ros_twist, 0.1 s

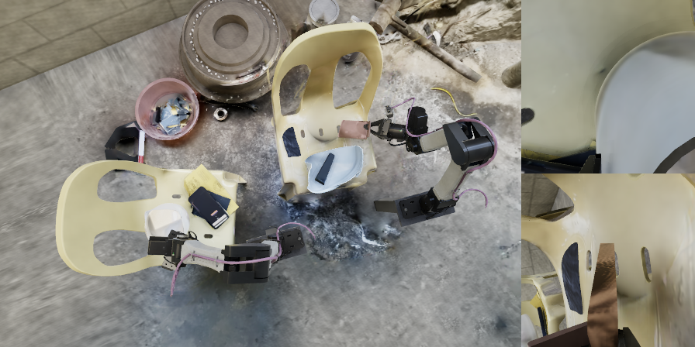R 338 -173 84, 47 75 -48, -18 -45 -88, 11. L 103 619 143, 4 24 -97, 61 76 21, 7. Camera 171 303 1388, 8 -2 -100, -26 -97 0

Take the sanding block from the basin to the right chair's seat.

right_twist: {linear: {x: -0.014, y: 0.007, z: -0.075}, angular: {x: 0.00, y: 0.03, z: 0.00}}
right_gripper: {position: 0.000}
left_twist: {linear: {x: 0.005, y: -0.006, z: -0.086}, angular: {x: 0.00, y: 0.00, z: 0.00}}
left_gripper: {position: 0.000}
